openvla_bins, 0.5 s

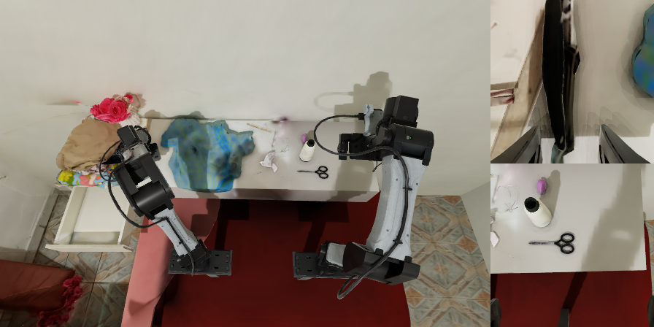R 317 -42 740, 1 -1 100, 100 4 0, 98. L -385 -35 1057, -15 -3 99, 95 -29 14, 40. Camera 1062, -1 -46 -89

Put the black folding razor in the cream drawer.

128 128 128 128 128 128 255 127 130 140 128 128 129 104
